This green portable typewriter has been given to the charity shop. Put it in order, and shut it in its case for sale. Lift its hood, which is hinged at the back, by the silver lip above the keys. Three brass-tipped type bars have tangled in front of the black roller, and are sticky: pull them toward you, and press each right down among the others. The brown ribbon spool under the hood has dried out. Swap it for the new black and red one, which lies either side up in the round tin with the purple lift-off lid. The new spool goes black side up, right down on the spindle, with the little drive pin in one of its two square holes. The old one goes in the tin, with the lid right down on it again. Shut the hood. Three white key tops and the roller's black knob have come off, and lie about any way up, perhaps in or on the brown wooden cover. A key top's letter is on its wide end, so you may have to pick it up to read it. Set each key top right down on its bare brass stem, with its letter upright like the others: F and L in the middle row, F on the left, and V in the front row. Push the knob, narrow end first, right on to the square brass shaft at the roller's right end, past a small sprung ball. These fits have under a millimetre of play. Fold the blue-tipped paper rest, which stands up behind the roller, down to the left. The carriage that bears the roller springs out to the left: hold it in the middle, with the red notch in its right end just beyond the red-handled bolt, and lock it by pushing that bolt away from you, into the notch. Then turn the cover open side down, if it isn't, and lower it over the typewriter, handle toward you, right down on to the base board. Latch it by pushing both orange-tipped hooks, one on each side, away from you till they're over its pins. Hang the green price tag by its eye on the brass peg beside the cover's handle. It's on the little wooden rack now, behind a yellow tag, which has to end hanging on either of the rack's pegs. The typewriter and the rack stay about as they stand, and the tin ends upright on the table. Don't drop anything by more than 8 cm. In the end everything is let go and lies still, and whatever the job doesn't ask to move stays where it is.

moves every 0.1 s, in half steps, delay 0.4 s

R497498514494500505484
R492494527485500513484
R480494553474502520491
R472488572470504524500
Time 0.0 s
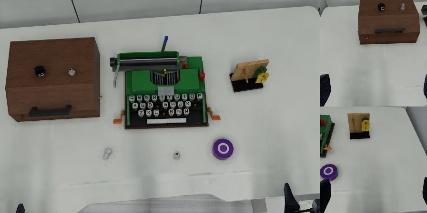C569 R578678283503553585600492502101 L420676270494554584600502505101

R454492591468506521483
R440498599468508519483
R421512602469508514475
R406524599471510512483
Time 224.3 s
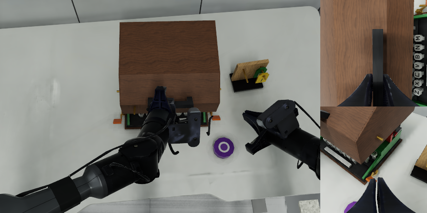C569 R550693326446558561576501565000 L506687329524565572502574433009

L494522500498500502491
L496526496
L498524494
L500522494
L500518496
L502516496
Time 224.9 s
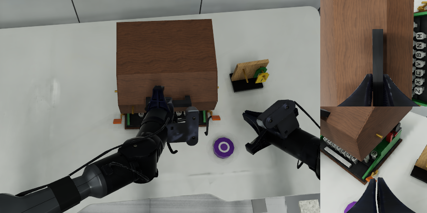C569 R550693326446558561576501565000 L505687330523565573503574433009

L502514496
L502512496
L500510498
L500506500
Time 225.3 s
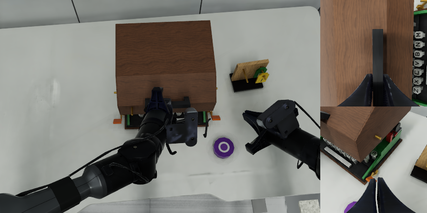C569 R550693326446558561576501565000 L505688330523565573503574433009

L500504500
hold
hold
L502508498500498500491
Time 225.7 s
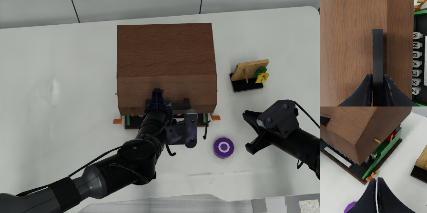C569 R550693326446558561576501565000 L505689329524565572502574433009

L502514496
L502520496
L500524498
L502518498
L504516496
L502514498
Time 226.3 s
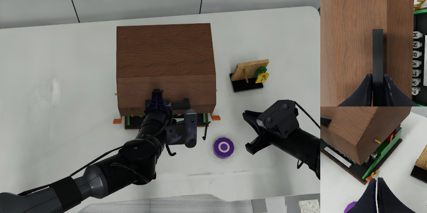C569 R550693326446558561576501565000 L505691330523565572503574433009

L500514498
L500516498
L500518498
L500518498
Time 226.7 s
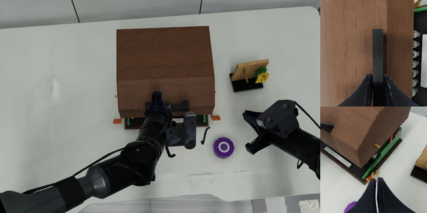C569 R550693326446558561576501565000 L505694330523565572503574433009

L500512500
L500506500
hold
hold
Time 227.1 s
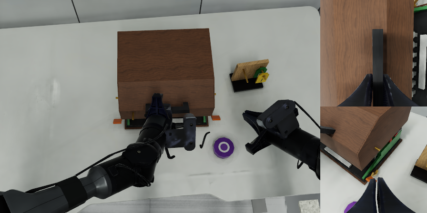C569 R550693326446558561576501565000 L505696330523565572503574433009

hold
L498514498
L500528496
L500542496
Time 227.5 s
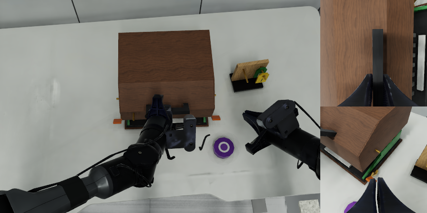C569 R550693326446558561576501565000 L505698330523565572503574433009

L502548496
L504548496
L502542498
L500532500500498502491
L500526500
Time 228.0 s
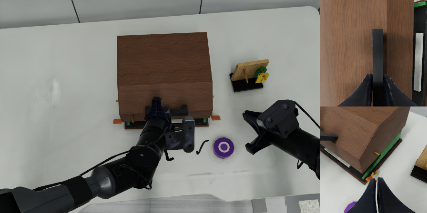C569 R550693326446558561576501565000 L505702330522565573503574433009

L498520502
L498516502
L498514500
L496514500
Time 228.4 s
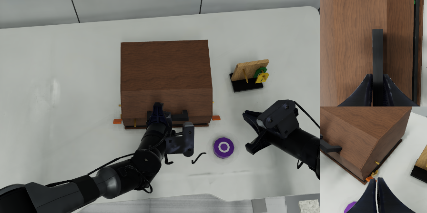C569 R550693326446558561576501565000 L505709329523566572503573432009

L496516500
L496516500502498500491
L496512500
L496504502
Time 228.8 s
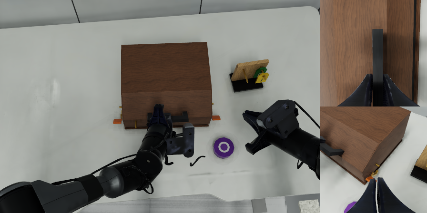C569 R550693326446558561576501565000 L506712329523566572503573432009

hold
L496500502
L496500502
L496500502
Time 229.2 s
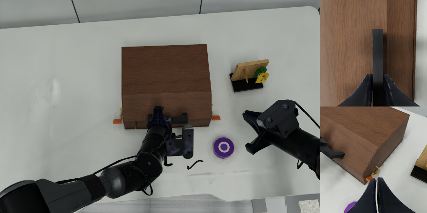C569 R550693326446558561576501565000 L506714329523565572503573432009

L496500502
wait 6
L498504500
L498510498
L498510498498500502525
L496508498498500500525
L498508498498500500518
L500508496
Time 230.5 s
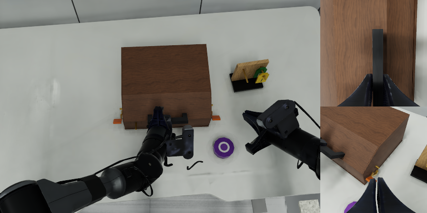C569 R550693326446558561576501565000 L506715329523565572503574433009

L500510496
L500510496
L500510494
L500510494
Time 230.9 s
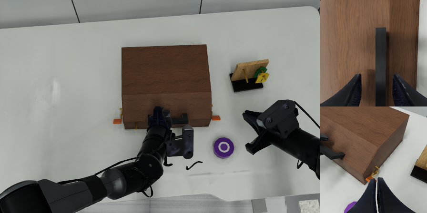C569 R550693326446558561576501565000 L505714330522564573503575434032

L500510494
L500508496
L500506498
L500504498
hold
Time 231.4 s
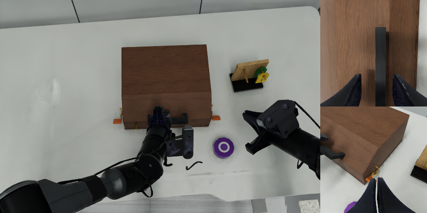C569 R550693326446558561576501565000 L505715330522564573503575433032

hold
R496516502492504495500 L499488484
R492530501485508491500 L499472466
R488558501475520484500 L499462444496498500484
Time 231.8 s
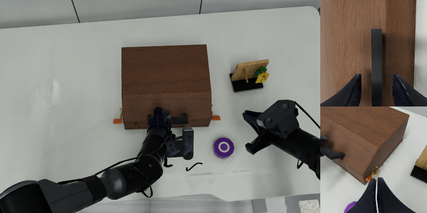C569 R550693326446558561576501565000 L506715329523565572503574433032

R486578503470528477500 L500452430494494498484
R486590505476538478500 L497472417482486495474
R487594509486546477500 L496500401471480492482
R485592511499546482500 L487516415465474487495
R485586515509544485500 L478520430461470485500
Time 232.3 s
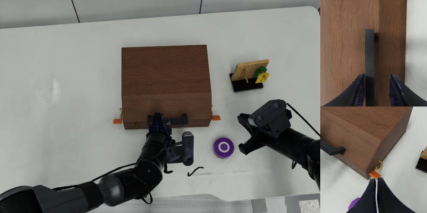C569 R547698325451566558579504561000 L505712324522567571504572431022

R482572519518536495500 L472520456458470478500
R478560522526530506500 L468522473456470472500
R476538522525520512500 L466522495455470466500
R476520520521512516500 L467522507455470462500
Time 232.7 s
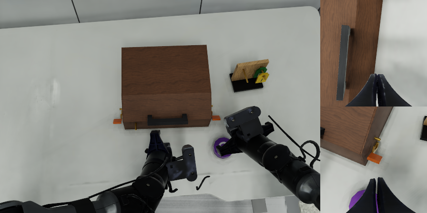C569 R544715325474577558591500542000 L504713310519576562518559421000

R481506516517506513500 L468514517463468457500
R485502511511502511500 L472510522470466453500
R487498507509500507500 L472506526480460450500
R490494505508498503500 L469504530488458451500
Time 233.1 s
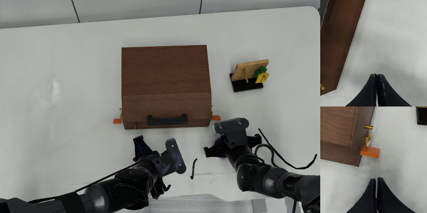C569 R542727326485572568597497524000 L498718306519588544541534415000

R492494503506496500500 L463502535498452454500
R494494503504496500500 L461502541505450458500
R494494503 L456504545511444463500
R496496502 L452504548515444465500
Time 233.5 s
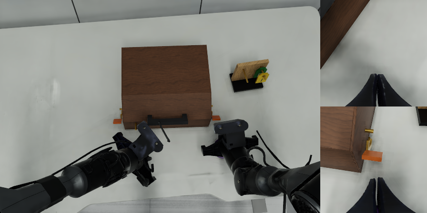C569 R541728328484569571598501521000 L491723308532589533564505424000

R498496502 L448504550522442476500
L446506550527444488500
L450504546530450504500
L457498539529458514500
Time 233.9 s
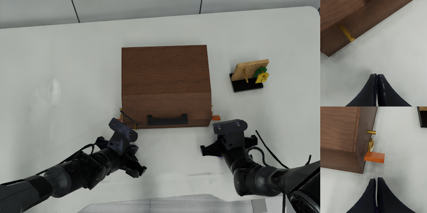C569 R540728328483568572598501522000 L484725313539581544583489446000

L470494528525470516500
L478494520519478516500
L491492515513488511500
L499490514509494509500
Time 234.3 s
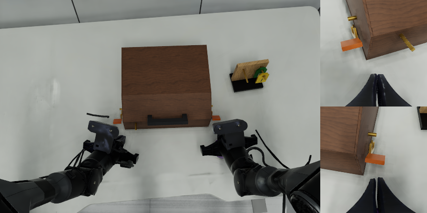C569 R540728328483567572597501522000 L475727321527572564596488473000

L505490512508498505500
L507490509506500502500
L509490507506502502500
L511490507506502500500
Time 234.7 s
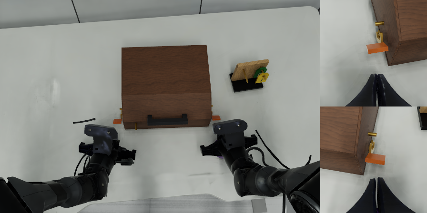C569 R540728328483567572597501523000 L470728323513568572599497486000

L511490509506504500500
L509492507
L506496504
L504496502
